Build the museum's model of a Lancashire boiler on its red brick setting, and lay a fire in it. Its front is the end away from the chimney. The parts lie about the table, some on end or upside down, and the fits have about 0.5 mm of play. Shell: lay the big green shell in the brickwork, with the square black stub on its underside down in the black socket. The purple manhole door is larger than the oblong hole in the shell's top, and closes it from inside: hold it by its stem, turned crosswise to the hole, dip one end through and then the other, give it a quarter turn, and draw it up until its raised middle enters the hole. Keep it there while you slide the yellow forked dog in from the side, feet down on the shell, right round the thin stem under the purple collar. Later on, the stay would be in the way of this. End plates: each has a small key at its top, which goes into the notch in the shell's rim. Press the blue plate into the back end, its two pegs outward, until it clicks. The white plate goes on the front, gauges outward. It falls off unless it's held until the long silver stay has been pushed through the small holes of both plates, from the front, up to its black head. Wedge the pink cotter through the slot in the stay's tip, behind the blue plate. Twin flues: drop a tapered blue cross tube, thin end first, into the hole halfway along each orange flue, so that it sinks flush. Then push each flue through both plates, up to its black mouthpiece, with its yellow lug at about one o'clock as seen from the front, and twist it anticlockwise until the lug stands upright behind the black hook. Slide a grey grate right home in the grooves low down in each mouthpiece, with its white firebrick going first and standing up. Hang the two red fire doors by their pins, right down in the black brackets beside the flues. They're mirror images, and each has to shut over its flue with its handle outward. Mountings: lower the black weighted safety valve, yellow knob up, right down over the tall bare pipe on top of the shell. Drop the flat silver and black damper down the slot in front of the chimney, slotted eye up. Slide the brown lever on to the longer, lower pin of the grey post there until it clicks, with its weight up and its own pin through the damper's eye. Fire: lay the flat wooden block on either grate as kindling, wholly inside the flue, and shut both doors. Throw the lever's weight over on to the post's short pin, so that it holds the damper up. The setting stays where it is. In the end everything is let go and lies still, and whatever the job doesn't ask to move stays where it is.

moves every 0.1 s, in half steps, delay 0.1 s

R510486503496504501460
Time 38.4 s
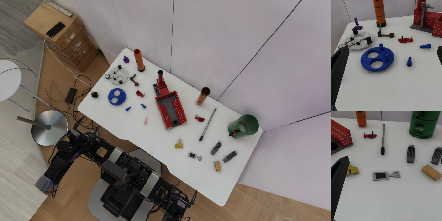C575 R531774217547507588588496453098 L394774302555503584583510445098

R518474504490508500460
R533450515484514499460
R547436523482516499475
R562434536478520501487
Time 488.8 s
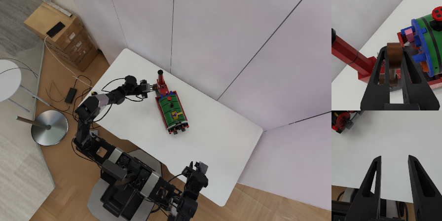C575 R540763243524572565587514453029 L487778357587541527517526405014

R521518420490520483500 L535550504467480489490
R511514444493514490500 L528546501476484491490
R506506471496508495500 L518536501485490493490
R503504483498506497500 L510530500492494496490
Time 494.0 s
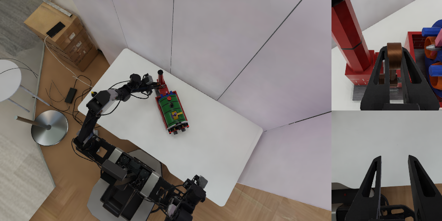C575 R544767227540573555581499441029 L490791368587539531533500406014

L494488492503500490490
L493488488503502490490
L492496489500502490490
L488502491500500490490
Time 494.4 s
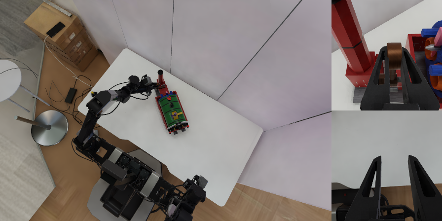C575 R544767227540573555581499441029 L489791367589533532534501406014

L487504492501500492490
L486504491500502490490
L482504489501502487490
L477506489501500487490
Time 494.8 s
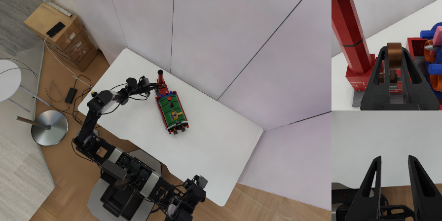C575 R544767227540573555581499441029 L487790367591525533534502406014

L479506488501500487490
L486506491498502494490
L487508492500502493490
L483508490500502490490
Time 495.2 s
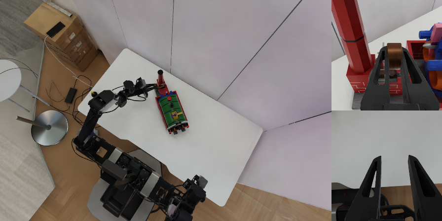C575 R544767227540573555581499441029 L485790366593516534534501406014

L486510491500502493490
L486510491500500493490
L486510491500502490490
L488510491498502494490
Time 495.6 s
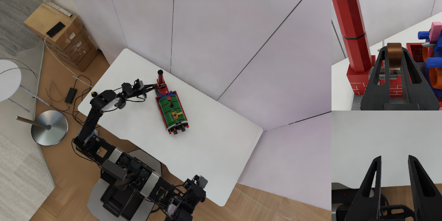C575 R544767227540573555581499441029 L483791365594508534534502406014

L492510493
L495508494
L495508494
L495508494
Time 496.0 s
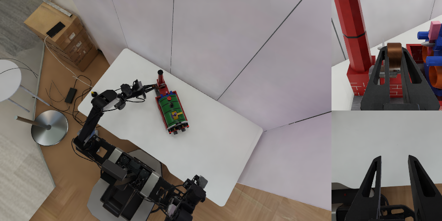C575 R544767227540573555581499441029 L482791365594505534534502406014

L496508495
L496506495
L496508495
L499504496498500501514
L500500497500500500512
L502502496498502501510
L506506488497504502500
L507508485494504502500
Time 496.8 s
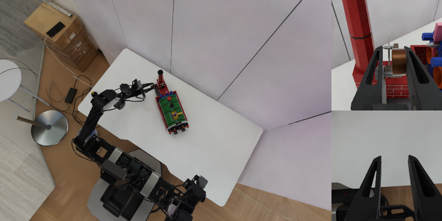C575 R544767227540573555581499441029 L481790366593504536536503407025

L507508485494504502500
L508508487496504501500
L508508487497504502500
L506506488
L504506492
L502504493
L504502495
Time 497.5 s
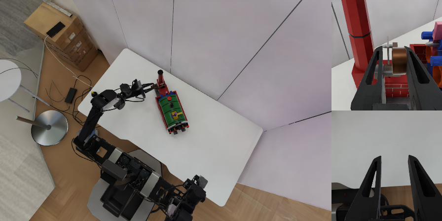C575 R544767227540573555581499441029 L481791366593505536536502407025

L502502496
hold
hold
hold
L488486497497496502535
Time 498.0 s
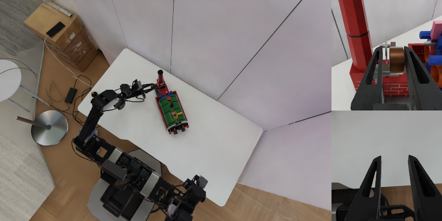C575 R544767227540573555581499441029 L481791365594505535535502406025

L474472492495492504535
L467462489489480508522
L469464488483472515500
L474478482481468521500
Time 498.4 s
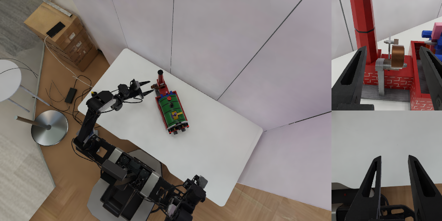C575 R544767227540573555581499441029 L477788364589513543544498410059

L476486481481466524500
L470504483477462527500
L461512484476460528500
L452526493471456524500
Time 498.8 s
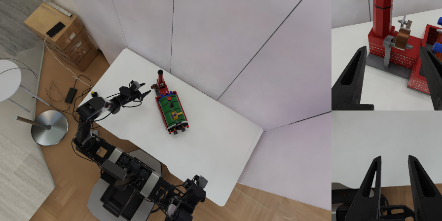C575 R544767227540573555581499441029 L470789362570537561567495426059

L447534502469452518500
L440552512466450515500
L436566517464450512500
L431566521466446508500
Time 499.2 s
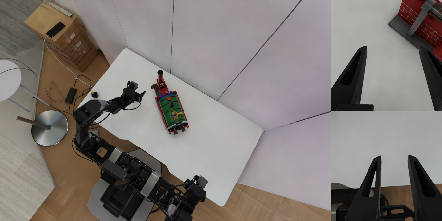C575 R544767227540573555581499441029 L459798361542560568588489455059

L425568520469442508500
L421560518473442507500
L419556515476440508500
L414550509482438509500
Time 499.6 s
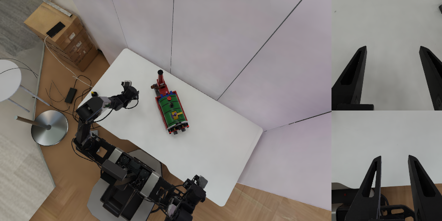C575 R544767227540573555581499441029 L444810363512576564599487496059

L412546505483438510500
L410538499487438512500
L407530499491436514500
L408522493496438518500
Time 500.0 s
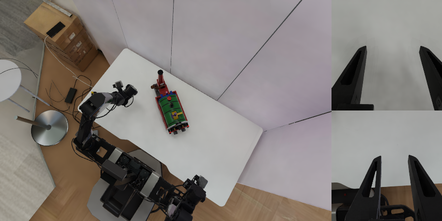C575 R544767227540573555581499441029 L427818363481582554591495541059

L408516490499438518500
L409506488504440522500
L407500489508442524500
L407492489513446528500
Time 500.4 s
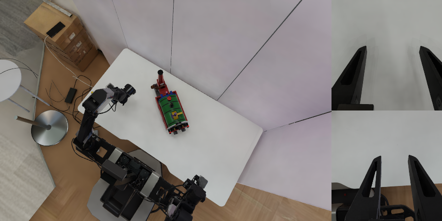C575 R544767227540573555581499441029 L409820360449577540565504576059

L406486490515448531500
L409484498519456533500
L410484506522462536500
L434492509515476524500
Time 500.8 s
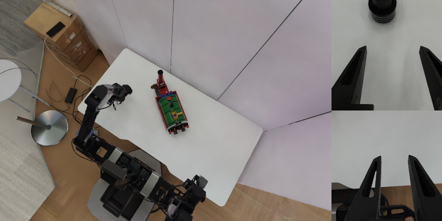C575 R544767227540573555581499441029 L391817358424558528535502594059

L458502506505488514500
L478504507505496506500
L488504507
L492504503
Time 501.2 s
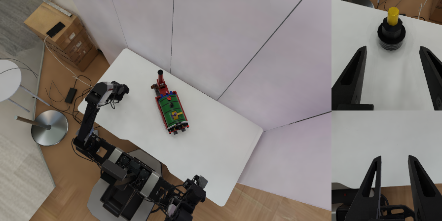C575 R544767227540573555581499441029 L384816360417550524527499596059

L494502502
hold
hold
hold
hold
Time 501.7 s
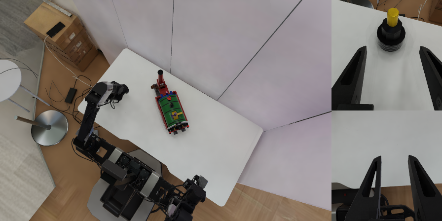C575 R544767227540573555581499441029 L383817360417550524527498596059

hold
L500498500500500500488
L501496502502500499488
L482506506502502499493
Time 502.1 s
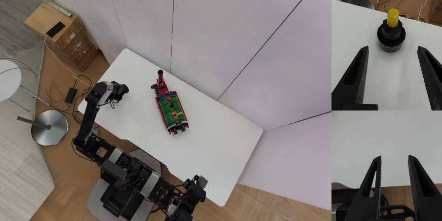C575 R544767227540573555581499441029 L383817360416549524527499596052

L466514511
L468512504
L474510502
L478512504500502500500
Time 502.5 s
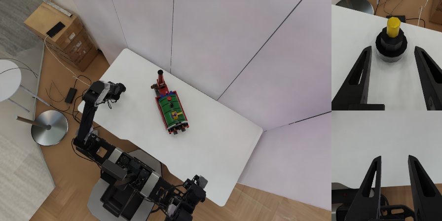C575 R544767227540573555581499441029 L378820361417550525527499596048

L478512504
L478510501
L486506501
L488504501
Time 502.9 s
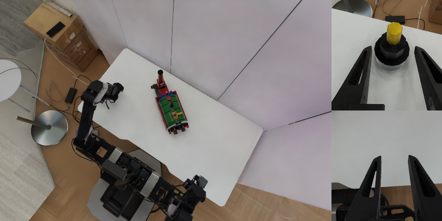C575 R544767227540573555581499441029 L374822362417550525529499596048

L487506502
L487506502
L486506501
L490504500
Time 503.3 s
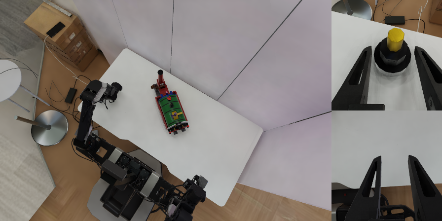C575 R544767227540573555581499441029 L372823363417550526529498596048

L494502499
hold
hold
hold
L500498500498500501460
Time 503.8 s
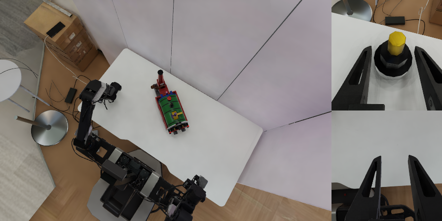C575 R544767227540573555581499441029 L371824363417550526529498596048

L499500498498500501460
L500500500500500500465
L500500500500500500473
L500500500500500500473
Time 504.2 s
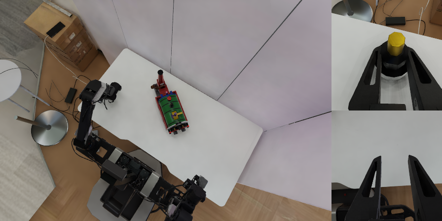C575 R544767227540573555581499441029 L371824363417549525529499596027

L500500500500500500473
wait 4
R505496521504498502510 L510476503499504498490
R509492543506496505511 L520454507498506497490
R511486579513492508507 L560444518491522487490
R512480603517490510500 L599448529485538479490
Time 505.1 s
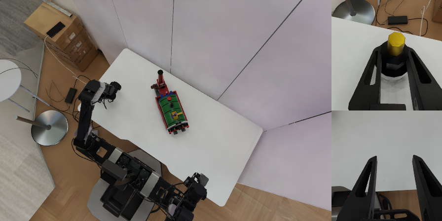C575 R545766232538572558582503442039 L373820363418552525531503595027

R507480624519488513500 L621452525483548477490
R502482630521488515500 L621456520485550479490
R493490635521486515500 L622458510485552479490
R487494634519486516500 L621458505486552481490
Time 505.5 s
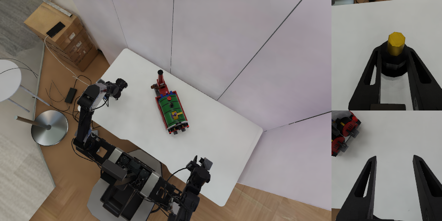C575 R546762256528566570584518450039 L394813367437567539560510579027

R476502632517486517500 L620456498488554484490
R469508633517486517500 L621454493488554484490
R456516629516484518500 L621452485491556484490
R451520626514484519500 L619448482494556485490
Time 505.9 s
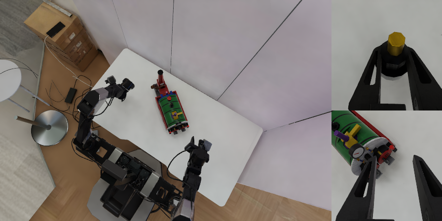C575 R541762281514558580585535461039 L416806366462578549586511550027

R442526620514484519500 L617446476497556485490
R437530616514482519500 L617446473498558484490
R427538606513482521500 L619446472501558484490
R426540599510484520500 L620448474503556483490
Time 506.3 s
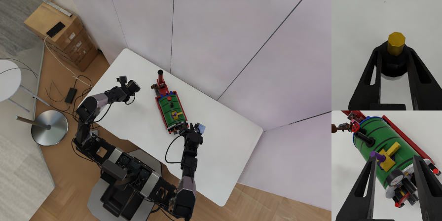C575 R530766304497549587583550474039 L438798361489583554599505512027

R441534571506486515500 L624454476504554482490
R458524548504490509500 L622460477505554484490
R479508523504496505500 L621458475510554483490
R491492512 L620456474511554482490
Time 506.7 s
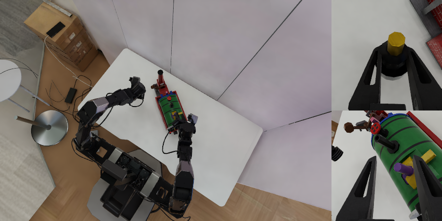C575 R520772316486546588579558482039 L461790356519582554596496473027

R495492504 L618452468514554482490
R497494502 L615448465516552481490
R498496501 L612444457519552481490
L607440453520552480490
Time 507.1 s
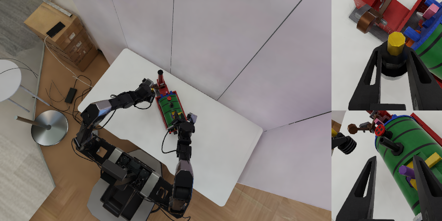C575 R519772317486545588579559483039 L482782350547574549579491439027

R501496502 L601438445522552479490
L597436443523550478490
L588450437525548479490
L583464437525546479490
